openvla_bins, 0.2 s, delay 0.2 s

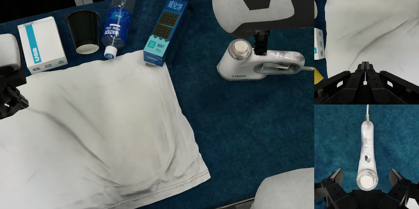R 230 -157 819, 20 40 89, -13 91 -39, 85. L -292 -5 778, 16 36 92, 28 88 -39, 1. Camera 849, 0 -40 -92

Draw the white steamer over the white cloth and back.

128 128 128 128 129 127 255 128 128 128 128 128 128 0
